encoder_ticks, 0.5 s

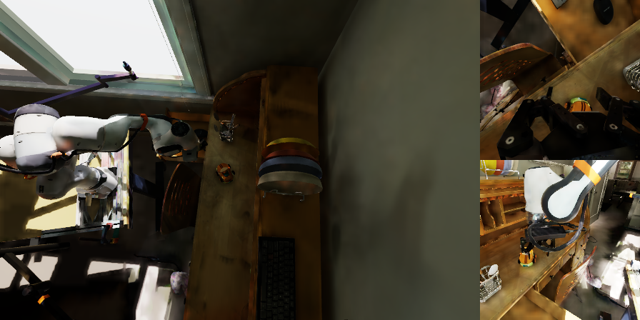R joints -9 16 16 -126 -8 143 61, 557 63 137, 1 -2 -100, 76 65 0, 76. Camera 739 -320 1270, 3 28 -96, 99 -13 0
1941,2226,2231,609,1960,3678,2739,76

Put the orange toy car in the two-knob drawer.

1929,2333,2196,768,1963,3618,2751,75
